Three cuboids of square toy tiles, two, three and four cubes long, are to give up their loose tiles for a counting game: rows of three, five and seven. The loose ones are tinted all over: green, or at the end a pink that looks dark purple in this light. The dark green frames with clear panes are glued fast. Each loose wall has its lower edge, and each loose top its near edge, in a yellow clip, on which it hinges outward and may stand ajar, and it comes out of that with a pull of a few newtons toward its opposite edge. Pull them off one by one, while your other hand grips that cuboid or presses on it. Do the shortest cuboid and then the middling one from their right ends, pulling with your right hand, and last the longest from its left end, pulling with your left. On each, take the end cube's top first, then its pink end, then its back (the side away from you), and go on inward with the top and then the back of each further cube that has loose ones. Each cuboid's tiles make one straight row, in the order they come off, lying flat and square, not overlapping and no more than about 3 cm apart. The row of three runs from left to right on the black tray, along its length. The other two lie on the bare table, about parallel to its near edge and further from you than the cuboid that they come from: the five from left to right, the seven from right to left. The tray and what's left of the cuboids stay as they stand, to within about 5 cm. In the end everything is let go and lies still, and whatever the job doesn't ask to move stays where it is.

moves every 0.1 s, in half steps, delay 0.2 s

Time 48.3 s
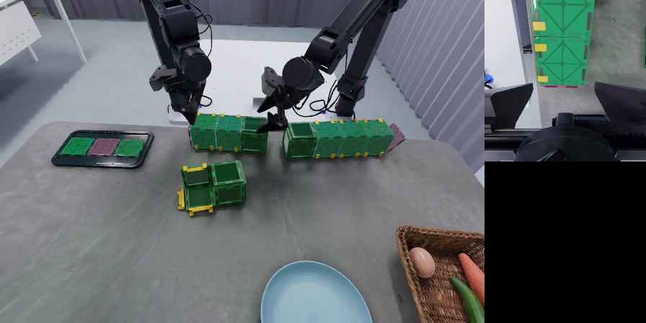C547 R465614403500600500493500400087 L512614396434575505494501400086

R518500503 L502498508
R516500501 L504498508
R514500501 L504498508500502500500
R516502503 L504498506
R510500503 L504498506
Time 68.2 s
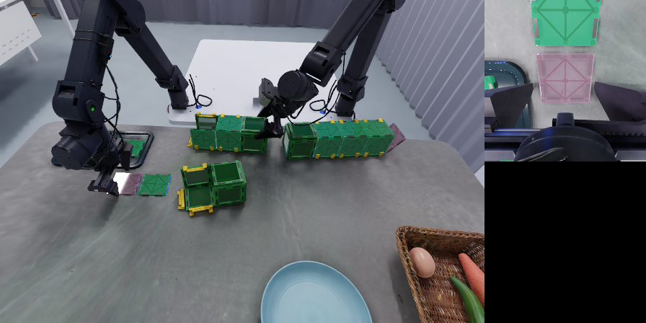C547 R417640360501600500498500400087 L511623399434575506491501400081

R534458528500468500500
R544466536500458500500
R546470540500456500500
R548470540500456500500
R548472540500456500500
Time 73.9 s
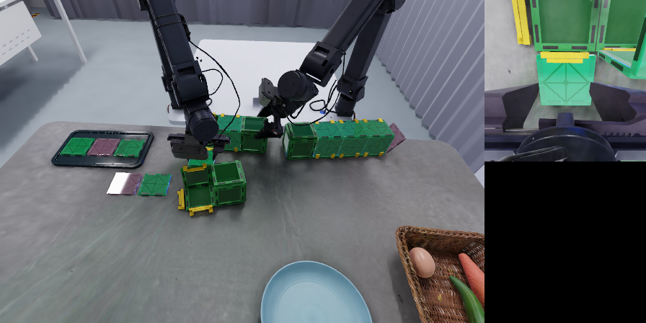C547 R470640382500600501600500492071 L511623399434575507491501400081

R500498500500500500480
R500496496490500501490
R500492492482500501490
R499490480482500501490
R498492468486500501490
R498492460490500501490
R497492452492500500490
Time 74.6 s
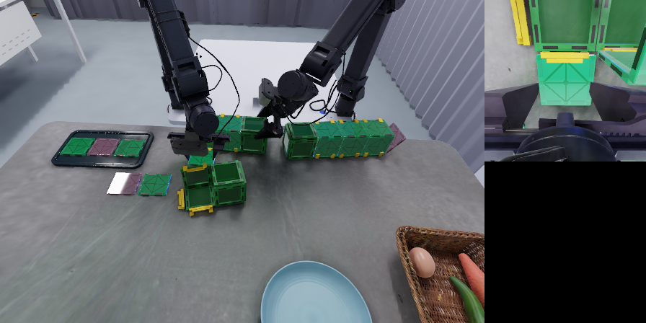C547 R470639381500600495600500492070 L511623399434575506492500400081

R496492458494500500490 L500500508
R496492468 L501500514504506502490
R489472473494504502490 L501500518506506502490
R485452475492508502490 L499502518506508502490
R460422472492522502490 L501504518506506500490
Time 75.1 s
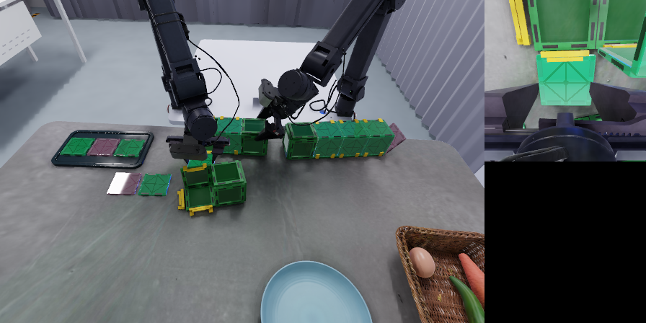C547 R470638377500600495600499492070 L511623397434575502494498400081

R440400467492534500490 L505508518506504498490
R432390462492544496490 L513516517510502493490
R426396466492544500490 L517524519511500489490
R427444492504540502490 L497498486496496500490
R428478500508540502490 L497496480492494500490
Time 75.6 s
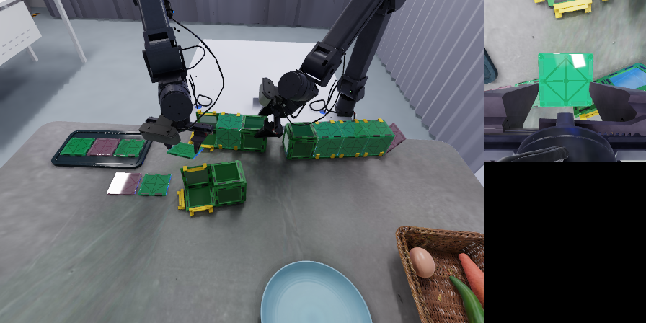C547 R459619371500600491596497471071 L511623401434574510489503401081

R428502494504542502490 L497498480492494500490
R429514488504542502490 L497498482494494500490
R427524486504542500490 L497498482494494500490
R427528484502544500490 L497498486494496500490
R427528484500544500490 L499498486494498500490
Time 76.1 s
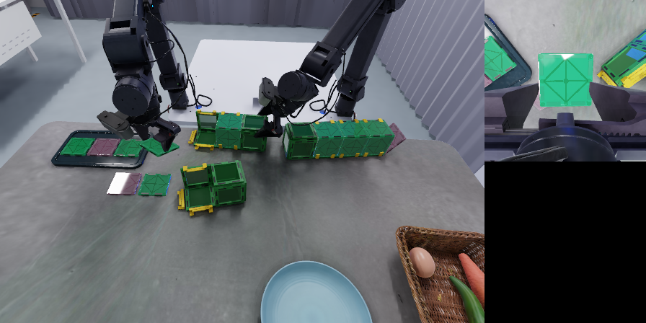C547 R443616370498600496581499441071 L511623401434574510489504401081

R429528484500542500490 L499498490
R429528482502542500490 L500498494
R427528482502542498490 L500498496
R427528484500544498490
R427528486500544500490
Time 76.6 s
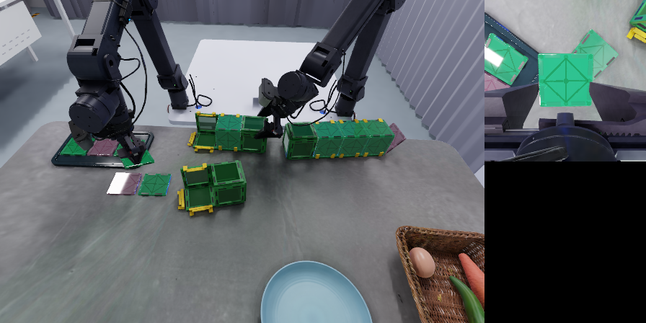C547 R428621367498600498559500419071 L511623400434575508490502400081

R427528484502542500490
R425530484502542498490
R425530486502544498490
R433528488502540498490
R456520492500528500490
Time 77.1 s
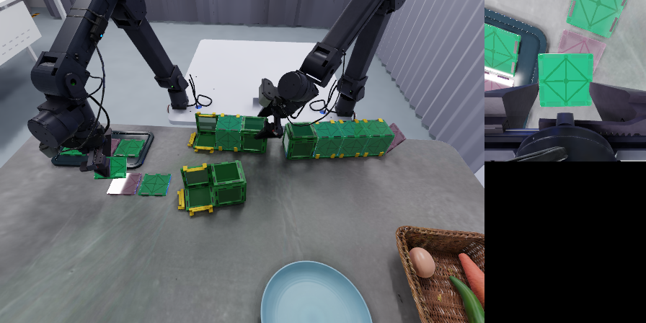C547 R409629363500600499524499403071 L511623400434575508491502400081

R466520496502522500490
R468522494502520500490
R468526498502520500490
R474522499502518500490
R482520497502510502490
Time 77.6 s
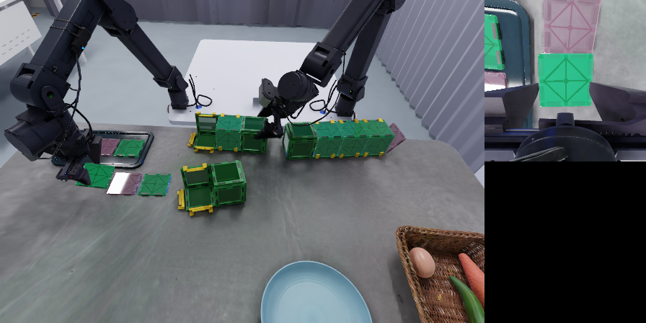C547 R400633361501600499505499400071 L511623400434575508491502400081

R488520499
R492520500
R492522502
R492524504
R492524504
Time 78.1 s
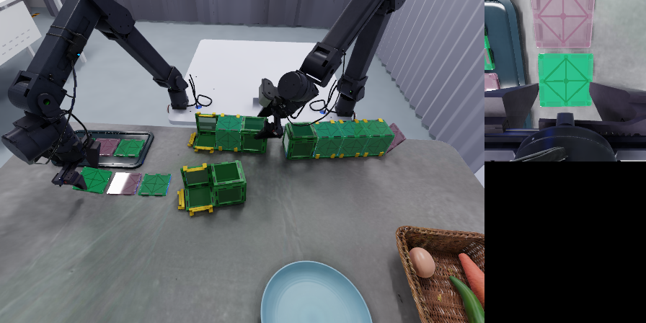C547 R397637360502600499498499400071 L511623400434575508491502400081

R492516504
R492514504
R492514504
R492514504
R492514504
R492512504
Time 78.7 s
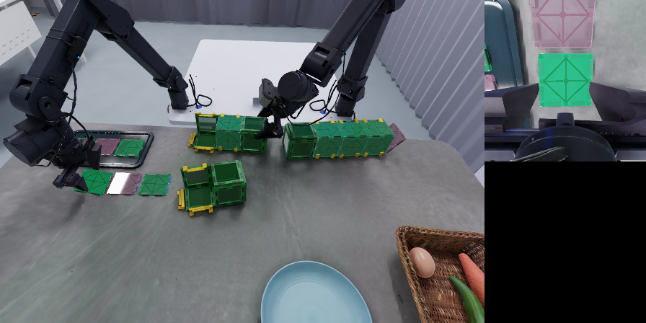C547 R397638360502600498497498400071 L511623400434575508491502400081

R494508504
R496504504
R496502504
R496500504
R496500504
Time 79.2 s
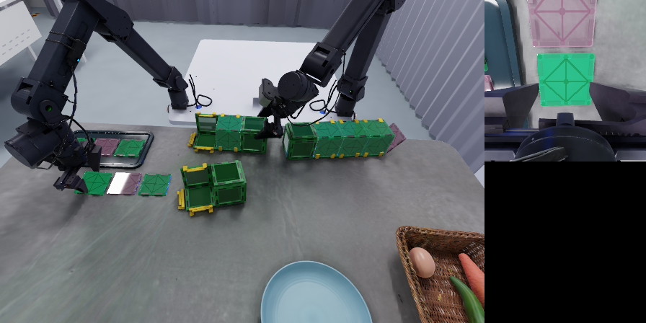C547 R397640360502600499497499400070 L511623400434575508491502400081

R498500504
R498500504
R498500504
R498500504
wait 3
R500500500498500498518
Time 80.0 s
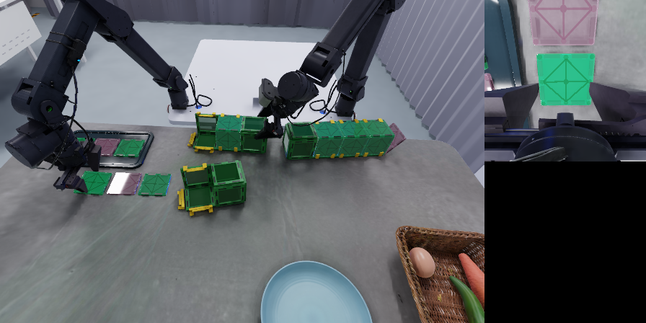C547 R396640360500600500497500400070 L511623400434575508491502400081

R500498500498500498519
R504498496498500498514
R507496490
R507496490
R507496490
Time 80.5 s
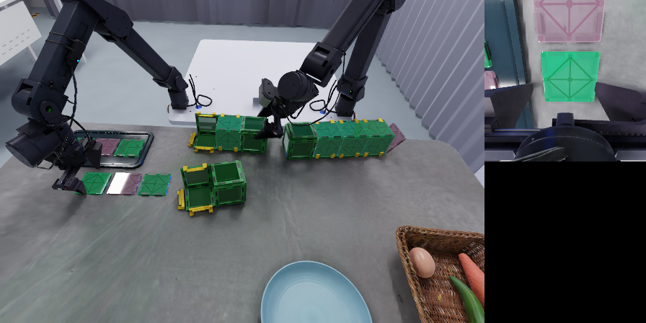C547 R395640362499600502497502400087 L511623400434575508491502400081

R508496492
R508480496
R510462499
R533454512
R555456525
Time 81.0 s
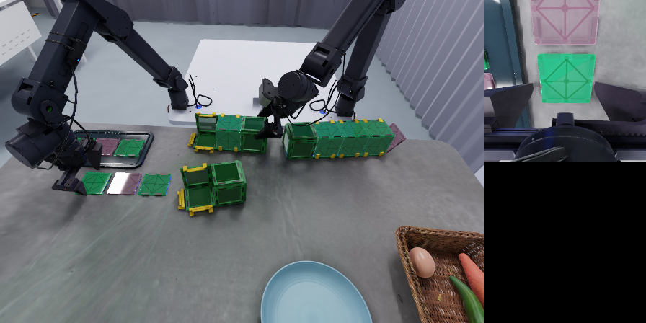C547 R396639361500600500497500400087 L511623400434575508491502400081

R562466529
R562470531502504498500
R562472531
R566472533
R541480522
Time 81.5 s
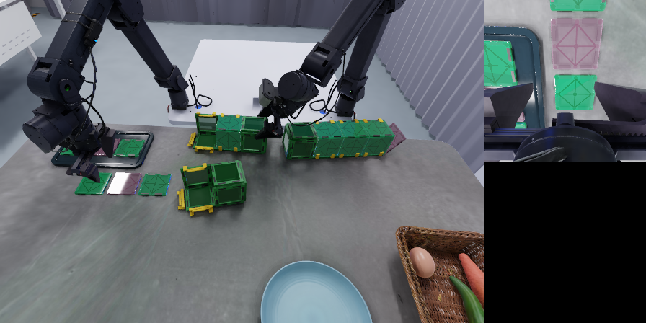C547 R407631365500600499498499400087 L511623400434575508491502400081

R541480524
R552478529
R566472531498502500500
R541480522
R539482524
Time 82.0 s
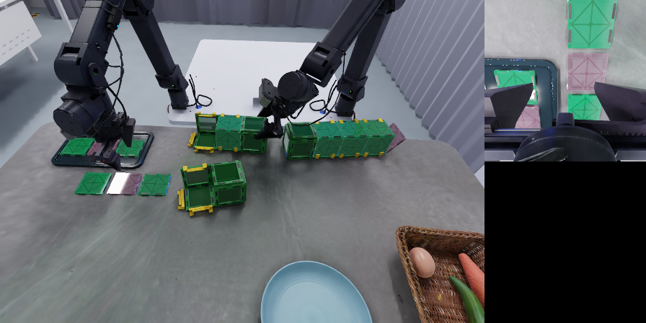C547 R420626370501600500497500400087 L511623400434575508491502400081

R552478529502504500500
R566472533
R539482526
R537482526
R550478529502504500500
